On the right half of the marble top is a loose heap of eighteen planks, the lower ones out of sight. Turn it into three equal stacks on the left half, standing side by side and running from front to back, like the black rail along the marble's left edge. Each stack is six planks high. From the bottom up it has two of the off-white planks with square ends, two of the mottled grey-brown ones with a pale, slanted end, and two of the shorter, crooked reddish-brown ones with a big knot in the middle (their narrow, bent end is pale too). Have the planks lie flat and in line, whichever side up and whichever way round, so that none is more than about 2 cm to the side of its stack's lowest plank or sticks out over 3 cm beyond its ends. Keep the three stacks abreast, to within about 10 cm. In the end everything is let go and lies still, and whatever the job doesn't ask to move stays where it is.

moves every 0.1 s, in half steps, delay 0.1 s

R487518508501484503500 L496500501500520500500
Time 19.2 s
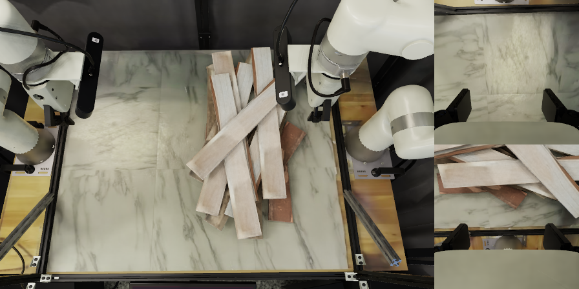C571 R552665334501600501497501400089 L411665334496600503502497600089

R473536516501466503500 L491500501498540499500
R455570531502454501500 L483500500498554499500
R436594543503446503500 L477502500498566499500
R435612545504442501500 L468502499498576499500
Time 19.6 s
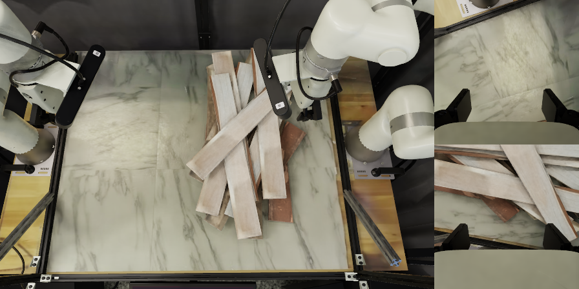C571 R545672338496600502522502402089 L409666334497600503530498595089

R433614546503440503500 L462502499498580499500
R438614544502448501500 L460500499496580499500
R443614539501456498500 L460502500496582501500
R465590526501472498500 L468502501498574499500
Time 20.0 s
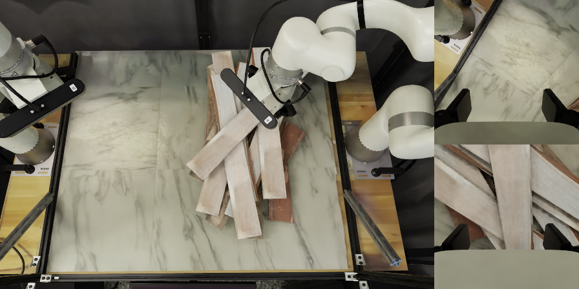C571 R527697349490600502566508425089 L400666334499600502586500552089

R486566514501488498500 L475500499498568499500
R494530506 L481500500498556499500
R504512501 L487500502498544499500
L494500500498522499500
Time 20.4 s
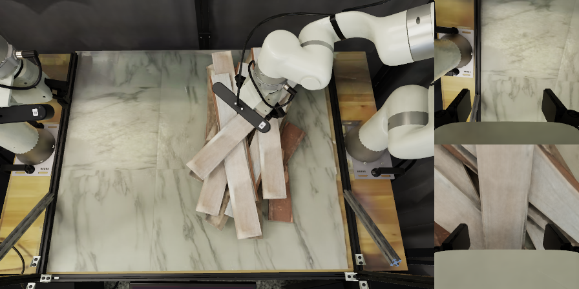C571 R523708352491600501573507432089 L395666334500600501600500504089

hold
hold
hold
R500516500
R500532500
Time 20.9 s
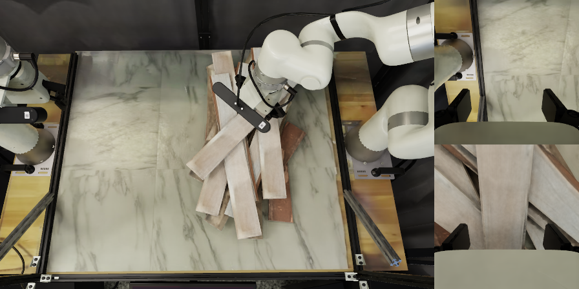C571 R524708352491600501573507432089 L395666334500600500600500499089

R504536499
R504530499
R503520499
R503514499
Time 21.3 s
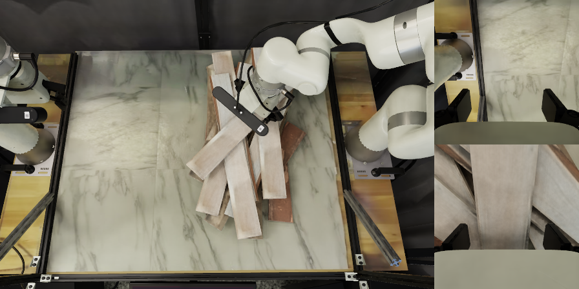C571 R523714352490600501573508432089 L395666334500600500600500499089

R501506498499500502467
R501504498499500502467
R500502500500500500476
R500500500500500500492
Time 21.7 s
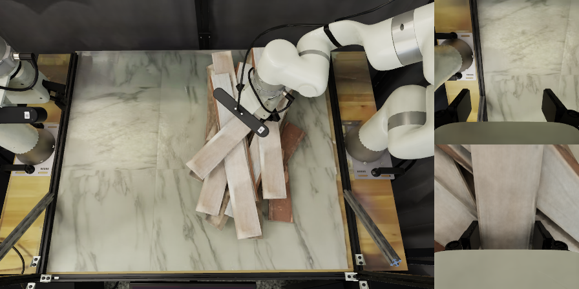C571 R523716352490599501573508432065 L395666334500600500600500499089

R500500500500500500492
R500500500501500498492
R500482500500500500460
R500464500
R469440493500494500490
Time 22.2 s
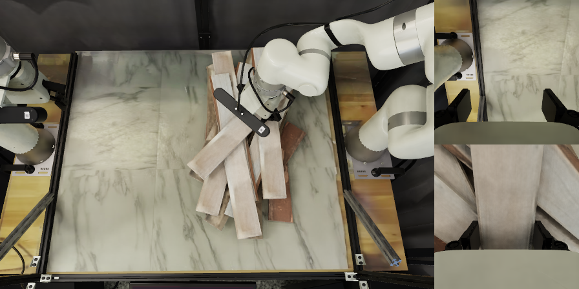C571 R524715352491600501573507432065 L395666334500600500600500499089

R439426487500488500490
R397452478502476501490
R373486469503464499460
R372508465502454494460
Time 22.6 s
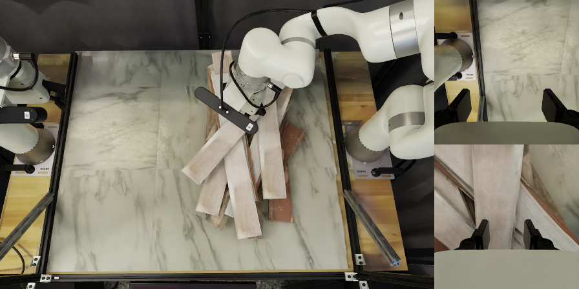C571 R512704348491600500580507440044 L395666334500600500600500499089

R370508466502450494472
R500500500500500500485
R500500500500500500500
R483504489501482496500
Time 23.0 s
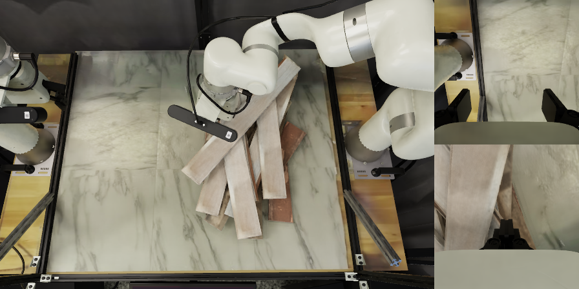C571 R496705343495600499592505461000 L395666334500600500600500499089

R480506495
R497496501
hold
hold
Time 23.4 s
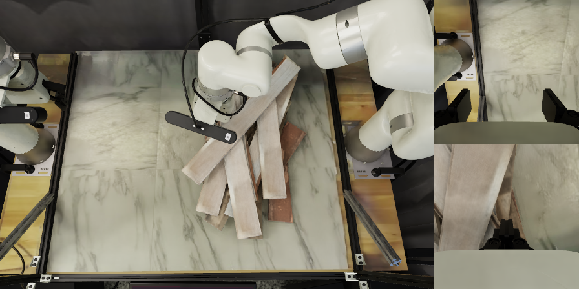C571 R494706342496600499594504465000 L395666334500600500600500499089

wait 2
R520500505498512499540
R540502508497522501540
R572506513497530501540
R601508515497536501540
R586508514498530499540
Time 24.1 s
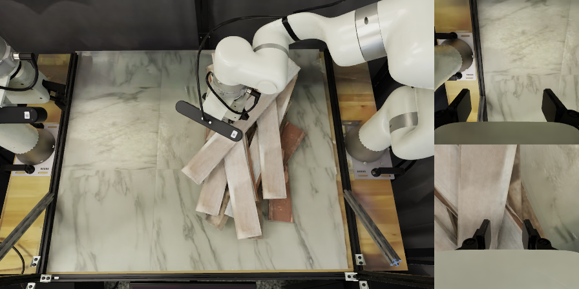C571 R504706345494600499585504448047 L395666334500600500600500499089

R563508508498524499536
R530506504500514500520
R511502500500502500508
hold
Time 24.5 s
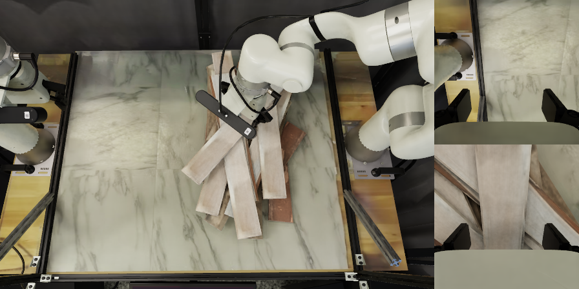C571 R514707346494600499577504436088 L395666334500600500600500499089

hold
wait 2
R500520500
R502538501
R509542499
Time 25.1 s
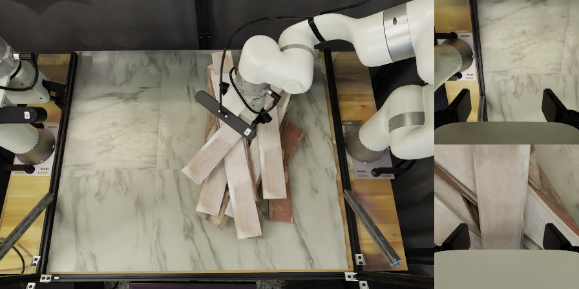C571 R514709346493600499577505436089 L395666334500600500600500499089

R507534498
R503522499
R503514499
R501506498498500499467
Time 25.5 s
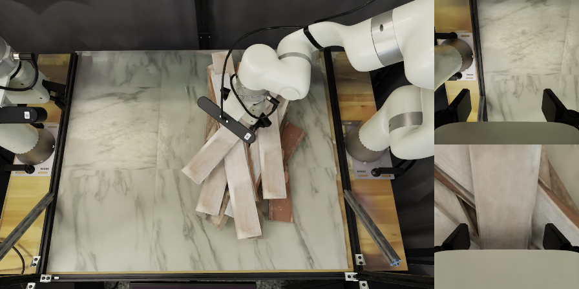C571 R515715346493600499577504436089 L395666334500600500600500499089

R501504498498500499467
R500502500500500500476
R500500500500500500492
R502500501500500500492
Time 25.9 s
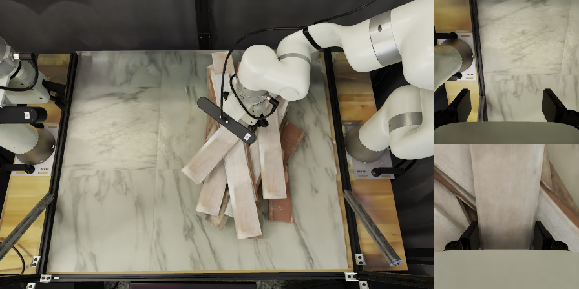C571 R515715346493600498577504436065 L395666334500600500600500499089

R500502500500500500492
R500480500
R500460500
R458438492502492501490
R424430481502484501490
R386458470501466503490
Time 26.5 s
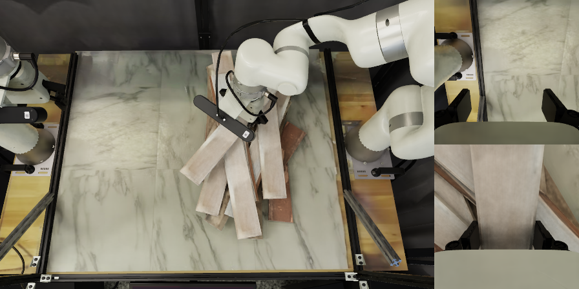C571 R514709345496600498578502438065 L395666334500600500600500499089

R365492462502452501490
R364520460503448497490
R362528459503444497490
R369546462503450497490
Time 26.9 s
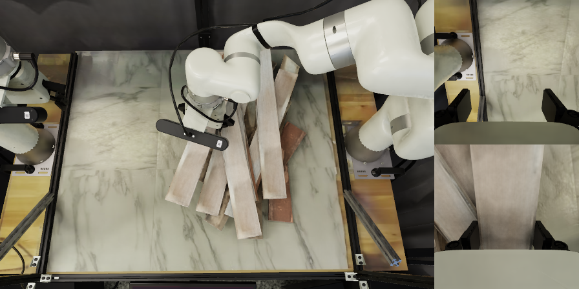C571 R485707336498600498596501473065 L395666334500600500600500499089

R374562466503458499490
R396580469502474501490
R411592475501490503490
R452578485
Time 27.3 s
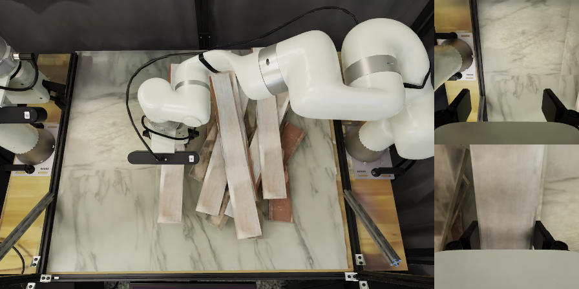C571 R462723329500600500600500499065 L395666334500600500600500499089

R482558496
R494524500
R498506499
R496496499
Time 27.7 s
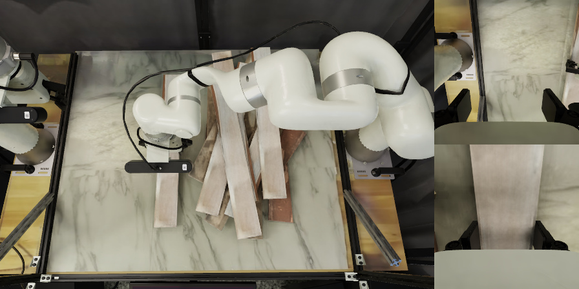C571 R458733328500600500600500500065 L395666334500600500600500499089

R498496499
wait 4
R500510500
R500522500
R503526499
R503524499
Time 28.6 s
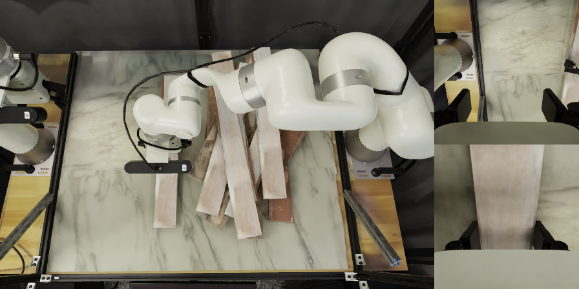C571 R458734328499600500600501500065 L395666334500600500600500499089

R500514500500500500514
R502506501498500499513
R502502501498500499510
hold
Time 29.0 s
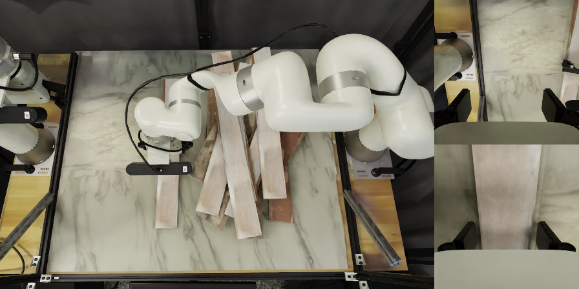C571 R458737328499600500600501500076 L395666334500600500600500499089

R499478502
R499456502
R507414505501500503512
R523386508502500501512
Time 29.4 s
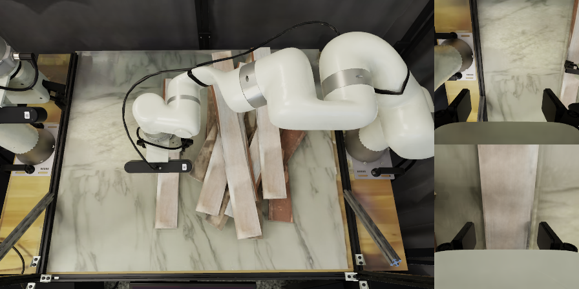C571 R458733328500600499600500500077 L395666334500600500600500499089

R568412522499500502509
R611454535
R645488541
R645494539501498496500
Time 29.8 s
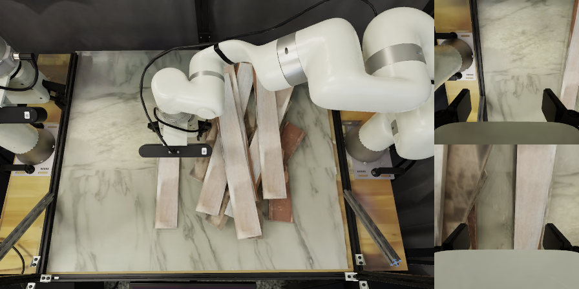C571 R474715334498600500600502500089 L395666334500600500600500499089

R645492539
R644492537
R643492539
R641492540498498499500
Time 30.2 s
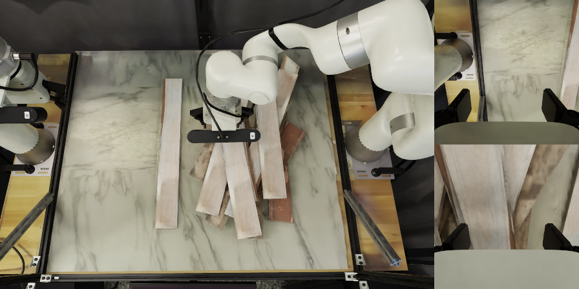C571 R503712342499600501600501502089 L395666334500600500600500499089

R635494538
R632498534
R596510524
R559524515
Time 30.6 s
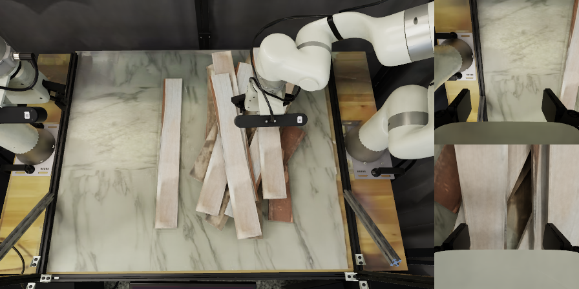C571 R529710350498600500600502503089 L395666334500600500600500499089

R530518506
R511506500
hold
hold
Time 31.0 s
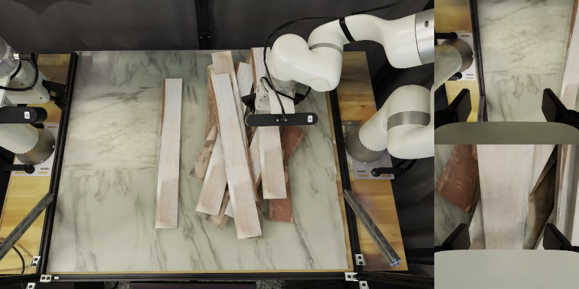C571 R535713352499600500600501502089 L395666334500600500600500499089

hold
R500518500
R500534500
R507538498
R507532498
R505520498
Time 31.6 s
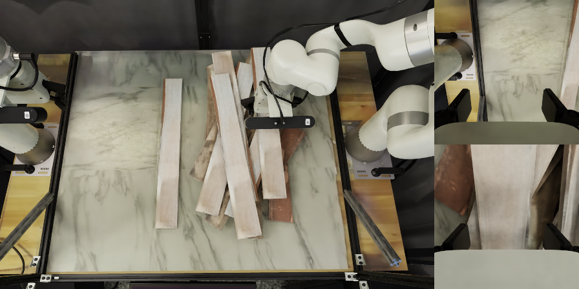C571 R535717352498600500600502502089 L395666334500600500600500499089

R503514497
R500506500500500500467
R502504501501500498467
R502502501500500500476
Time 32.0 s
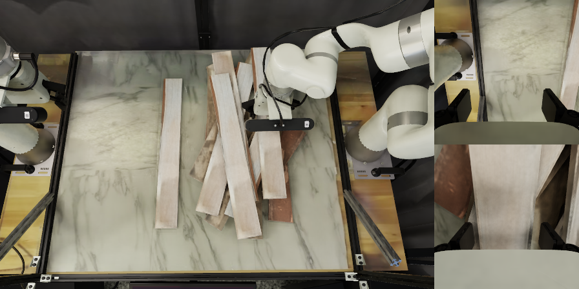C571 R535720352499600500600501502073 L395666334500600500600500499089

R500502500500500500492
R503502499500500500492
R503500499500500500492
R502484501
R500468500
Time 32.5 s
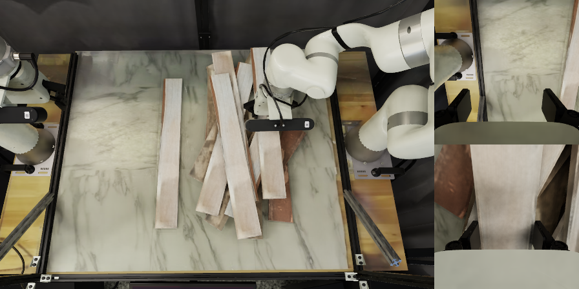C571 R536720351499600500600501502065 L395666334500600500600500499089

R473438497
R454420492
R410444485
R379478476
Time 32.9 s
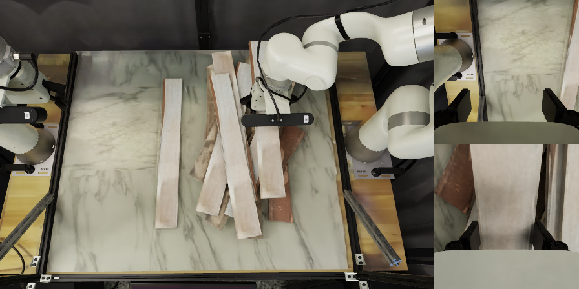C571 R529709350500600500600500502065 L395666334500600500600500499089

R374500472
R372502473500500500490
R372506473
R370508473500502500490
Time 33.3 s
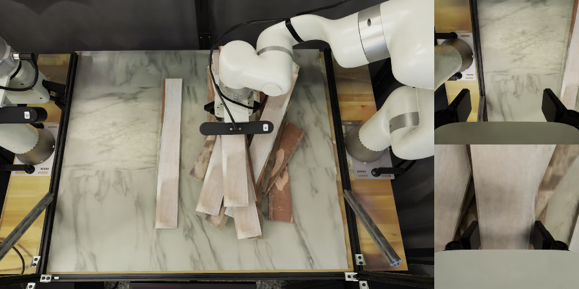C571 R508709345500600500600500502065 L395666334500600500600500499089

R372514473
R372520473
R376528473
R376534473
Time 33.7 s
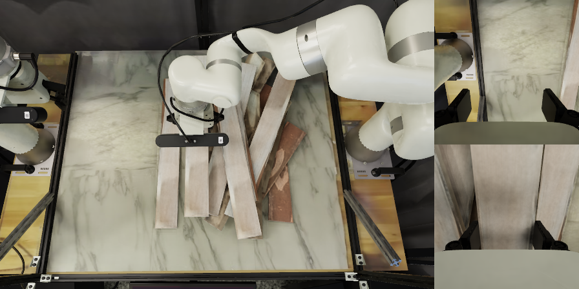C571 R479714338501600500600499501065 L395666334500600500600500499089

R391550478
R409562482
R451558489
R482546496
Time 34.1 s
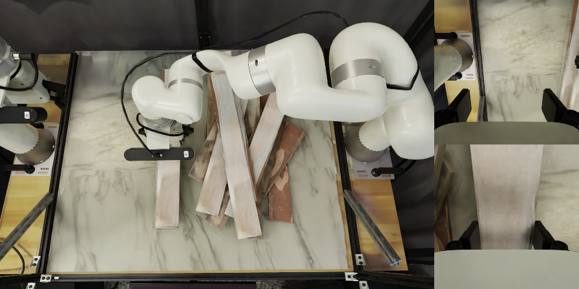C571 R459726333501600500600499501065 L395666334500600500600500499089

R496520501
R500504500
hold
hold
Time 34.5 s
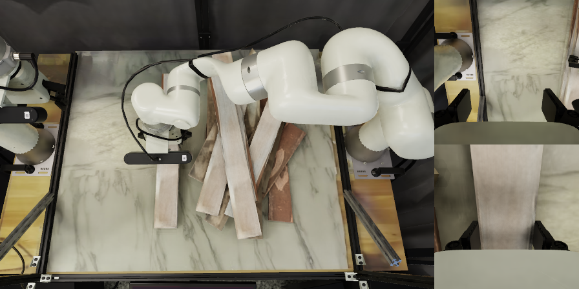C571 R458730333500600500600500501065 L395666334500600500600500499089

hold
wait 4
R500512500
R500524500
R503528499
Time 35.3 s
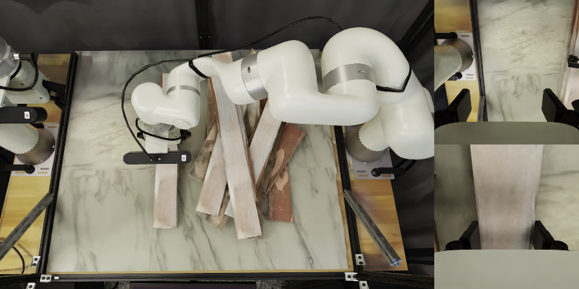C571 R458730333499600500600501501065 L395666334500600500600500499089

R503524499
R500512500500502500514
R502506501500502500513
R502504501500500500510
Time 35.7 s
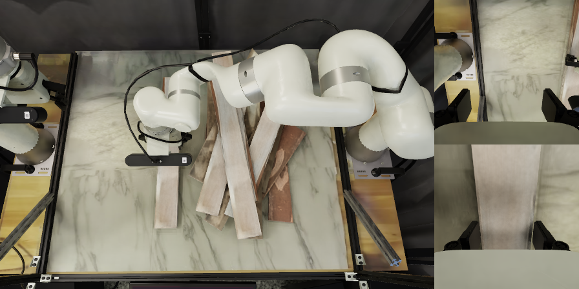C571 R458734333500600500600500500067 L395666334500600500600500499089

hold
R504480499
R504460499
R533432501500500500512
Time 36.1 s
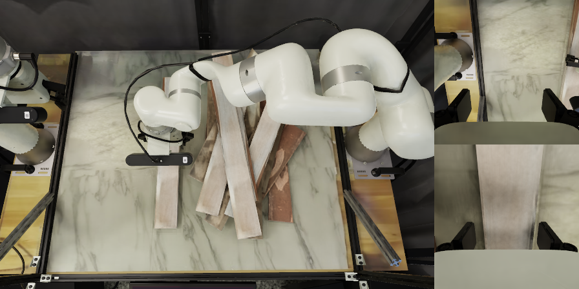C571 R459732333500600500600500500077 L395666334500600500600500499089

R570418502500500500512
R599422502500500500509 L520508499
R618436502 L539516497
R629444502 L572530494501498503500
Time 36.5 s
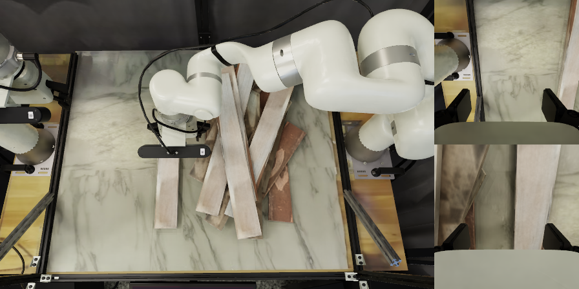C571 R473715333499600500600501500088 L398667334501600500600499499089

R626444503 L603538492499496502500
R625444502 L614546490499496504500
R625444502 L619548489501494504500
R623444501 L619550487501496504500
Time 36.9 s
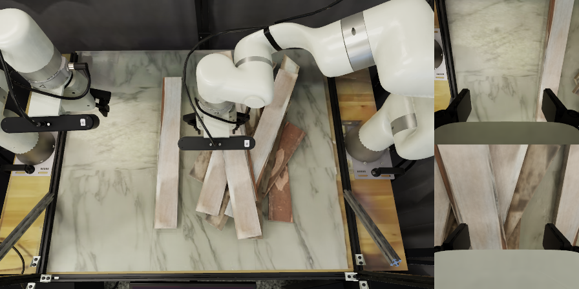C571 R499703333500600500600500500088 L420674332501600500600499503089

R623442501500502500500 L621548488501496504500
R621442501 L621548488499494504500
R618442502 L623548489499494504500
R618440502 L625548489501494503500
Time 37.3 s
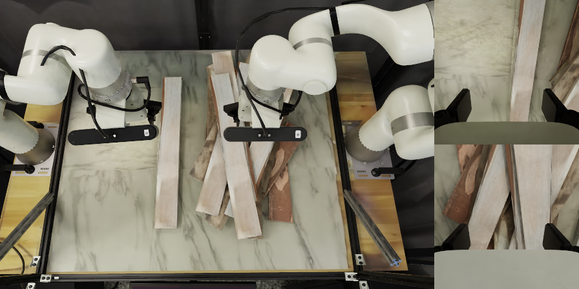C571 R525690334501600500600499499089 L447684330500600499600500507089

R616440501 L627548488499496502500
R616440501 L626548488499496502500
R614440501 L627548488499494502500
R607442502 L627548488
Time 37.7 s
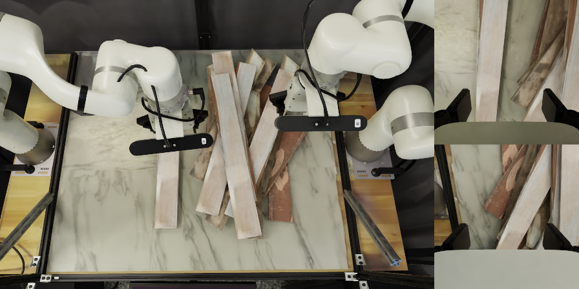C571 R551677334501600500600499499089 L473693327499600499599501512089

R603442503 L627548488500496500500
R576456502 L623550489
R547470500 L617552489500498500500
R523488500 L582546491
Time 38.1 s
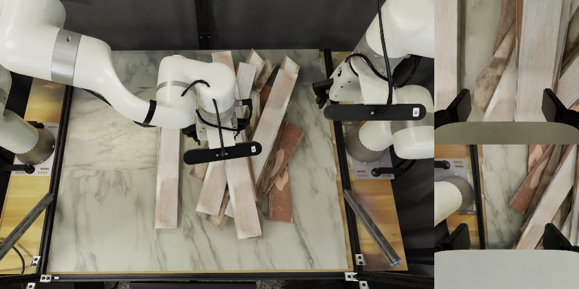C571 R569668334501600500600499499089 L496702326499600499599501514089

R504496501 L551540493
L523520495
L505506498
hold
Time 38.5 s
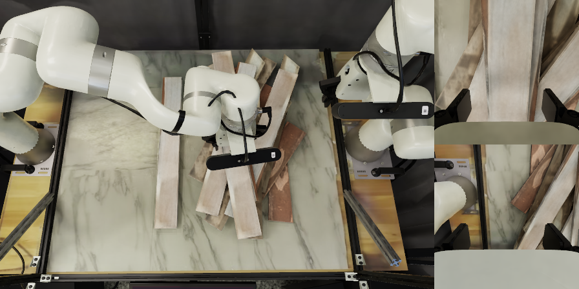C571 R572666334500600500600500499089 L508710325499600499599502515089

hold
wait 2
L501518498
L501536498
L496540499
